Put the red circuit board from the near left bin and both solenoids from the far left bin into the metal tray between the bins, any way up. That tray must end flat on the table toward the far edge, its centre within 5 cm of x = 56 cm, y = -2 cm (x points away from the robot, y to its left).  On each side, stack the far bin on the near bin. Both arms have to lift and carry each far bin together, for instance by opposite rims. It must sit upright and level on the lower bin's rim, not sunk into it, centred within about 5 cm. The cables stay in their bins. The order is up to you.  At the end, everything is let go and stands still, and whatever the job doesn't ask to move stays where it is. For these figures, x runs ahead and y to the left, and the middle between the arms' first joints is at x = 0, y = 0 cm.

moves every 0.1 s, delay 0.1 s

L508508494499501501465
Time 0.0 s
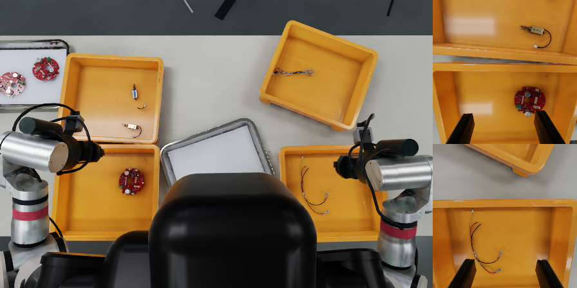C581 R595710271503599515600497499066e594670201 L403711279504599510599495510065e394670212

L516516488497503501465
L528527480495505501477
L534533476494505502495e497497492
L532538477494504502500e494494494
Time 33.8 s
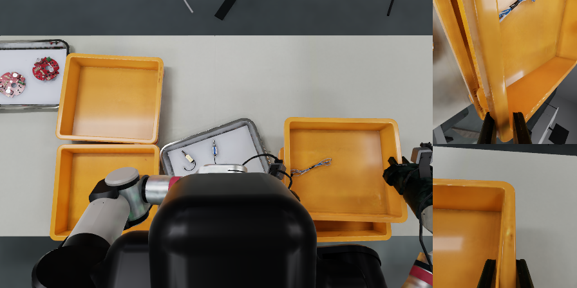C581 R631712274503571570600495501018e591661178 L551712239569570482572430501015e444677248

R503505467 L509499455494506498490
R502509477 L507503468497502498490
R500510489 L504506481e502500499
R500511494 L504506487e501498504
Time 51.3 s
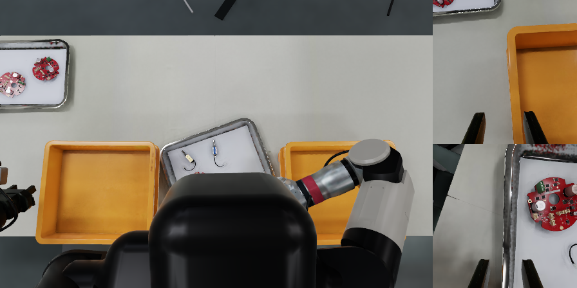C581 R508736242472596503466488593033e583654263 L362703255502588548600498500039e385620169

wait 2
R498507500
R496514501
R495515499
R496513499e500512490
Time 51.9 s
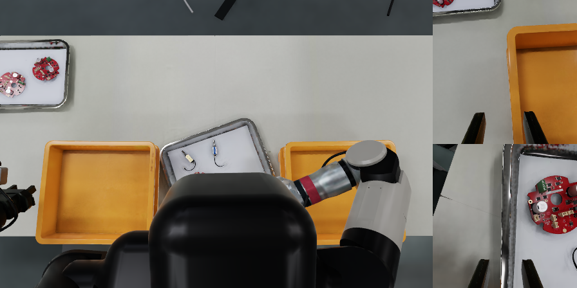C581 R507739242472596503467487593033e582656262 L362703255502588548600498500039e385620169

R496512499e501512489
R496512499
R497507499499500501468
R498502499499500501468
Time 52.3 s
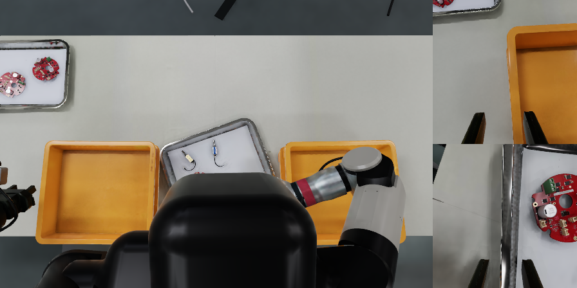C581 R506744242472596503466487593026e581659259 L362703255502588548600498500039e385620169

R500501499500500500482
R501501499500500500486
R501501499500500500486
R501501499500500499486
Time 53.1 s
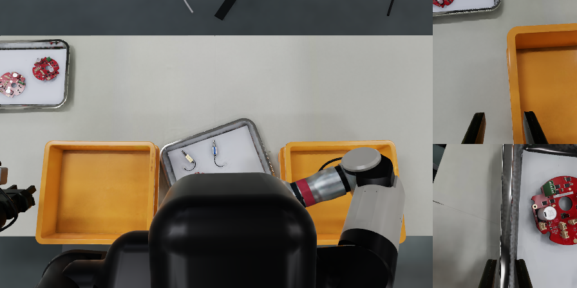C581 R505744242471596503466487593015e581660259 L362703255502588548600498500039e385620169

R501496502
R500491505499501500490
R499493513
R498497520500502500490
R498499528501503500490
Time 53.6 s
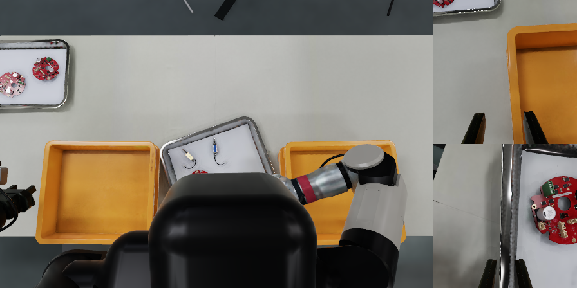C581 R505742245472596502467489594015e581658261 L362703255502588548600498500039e385620169

R498499533501504500490e500494505
R498499540501505500490e499493506
R497500544500505500490
R497500548500505500490
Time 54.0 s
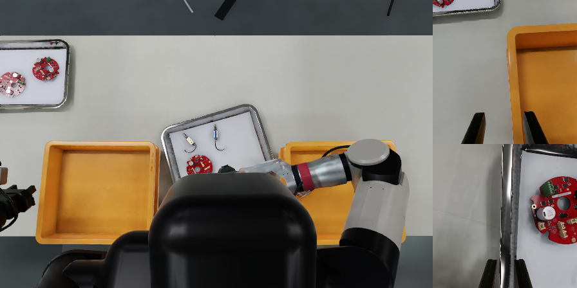C581 R504742258472596503472488595015e581655263 L362703255502588548600498500039e385620169

R496499550501506500490
R495498549501506500490
R494498548501505500490
R494498548501505500490e488499506
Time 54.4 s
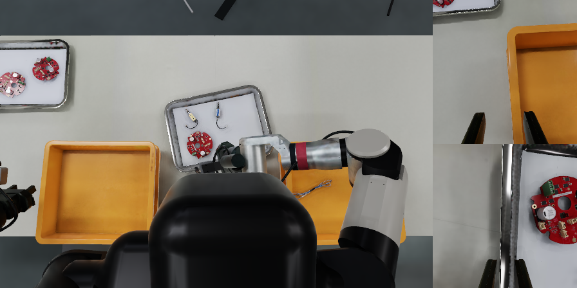C581 R503742277472596506479488597015e577651268 L362703255502588548600498500039e385620169

R494499548500505500490e486502505
R495500547500506501490
R495499547500506500490
R495498547500505500490
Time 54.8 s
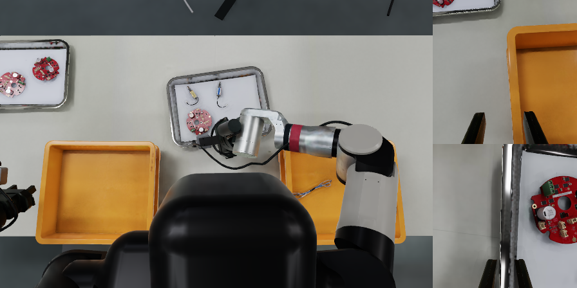C581 R501743294473596508485488598015e572650270 L362703255502588548600498500039e385620169

R493498546500505501490
R495498541501505501490
R495498535501504500490
R495498528500503500490
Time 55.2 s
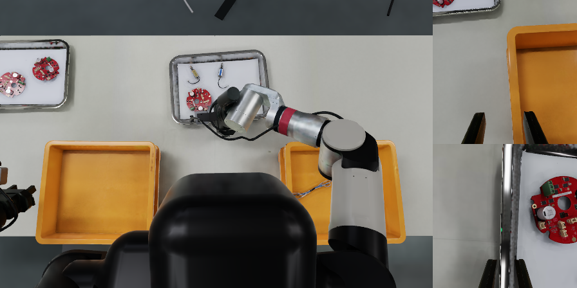C581 R499743314473596510492488599015e562650273 L362703255502588548600498500039e385620169

R495498522
R497499515500502500490
R497499510
R498501504
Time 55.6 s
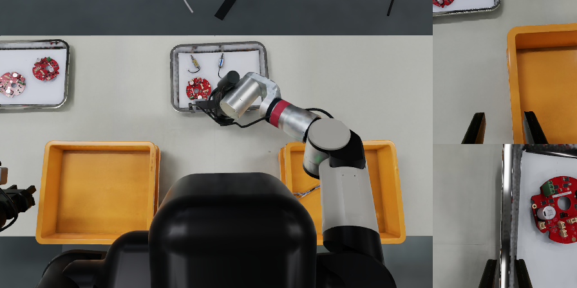C581 R498743322474596511495488599015e555651274 L362703255502588548600498500039e385620169

R498502501
R498502500
R498501499
R499500498
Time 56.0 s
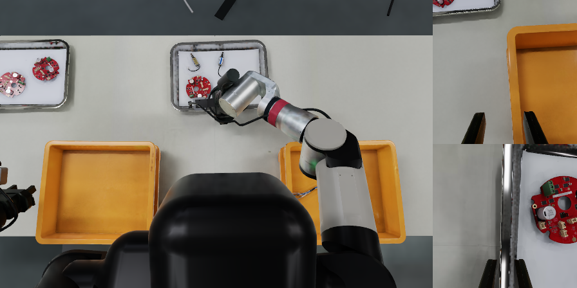C581 R498743323474596511495487599015e553651274 L362703255502588548600498500039e385620169

R499500498
hold
hold
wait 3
R499501499500500500518
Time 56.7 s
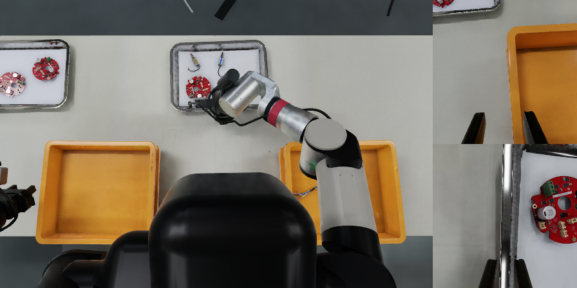C581 R498743323474596511496487599015e553651274 L362703255502588548600498500039e385620169

R499500499500500500518
R499500500500500500515
hold
hold
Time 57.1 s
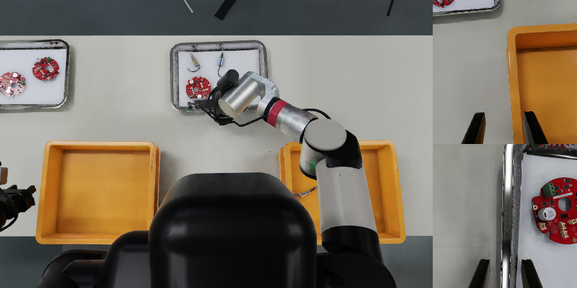C581 R498743322474596511496488599032e554651274 L362703255502588548600498500039e385620169

hold
hold
R500487499
R501475498
R515467493
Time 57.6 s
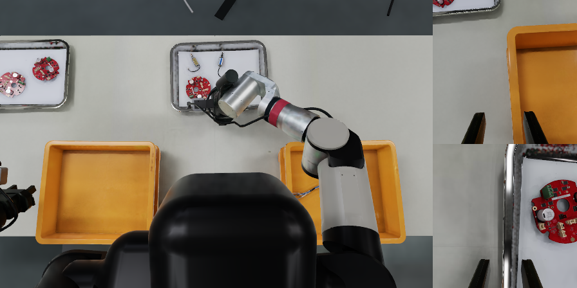C581 R497742322474596510496488599032e554650274 L362703255502588548600498500039e385620169

R527465487
R541471483
R546478481
R550484479e552488480
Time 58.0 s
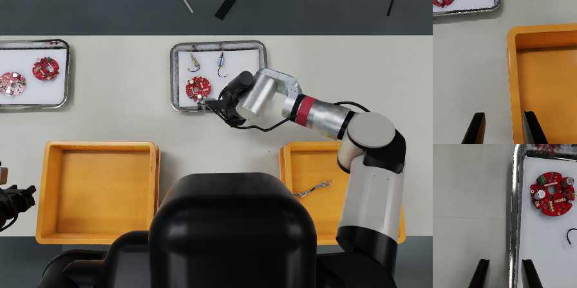C581 R509727316473596511496488599032e574641274 L362703255502588548600498500039e385620169

R548484479e548489477
R538487483
R529490488
R514495493
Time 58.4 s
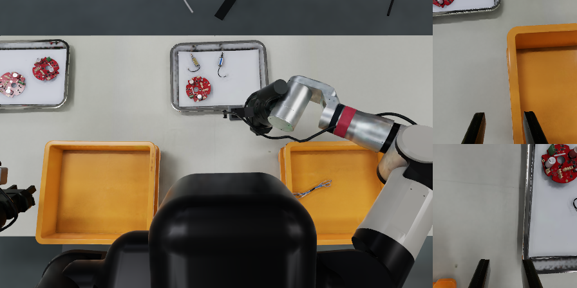C581 R526721309474596511496488599032e590636267 L362703255502588548600498500039e385620169

R505499497
hold
hold
hold
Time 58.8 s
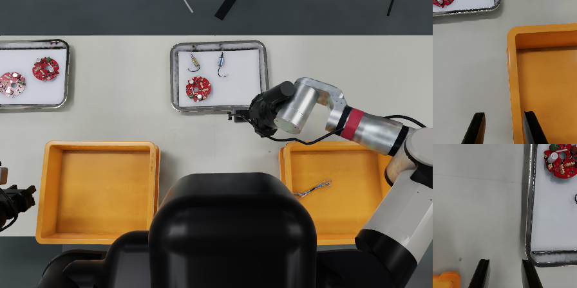C581 R528721308474596511495488599032e593635266 L362703255502588548600498500039e385620169

hold
hold
hold
hold
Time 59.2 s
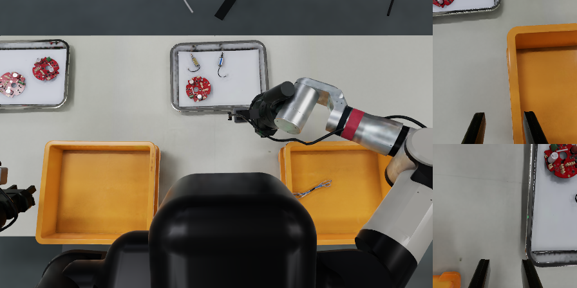C581 R528721308474596511496488599032e593635266 L362703255502588548600498500039e385620169

hold
hold
hold
hold
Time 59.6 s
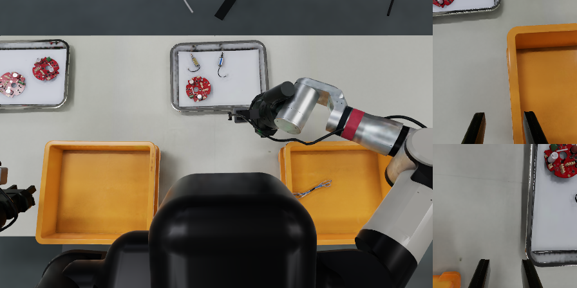C581 R528721308474596511496488599032e593635266 L362703255502588548600498500039e385620169

hold
hold
hold
hold
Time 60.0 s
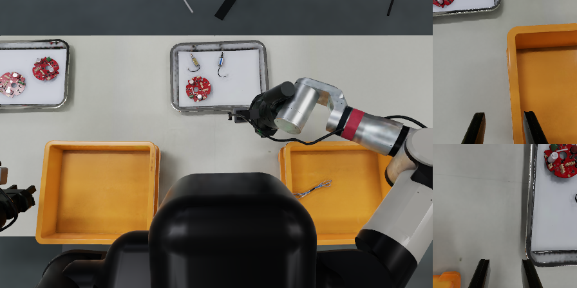C581 R528721308474596511496488599032e593635266 L362703255502588548600498500039e385620169

done
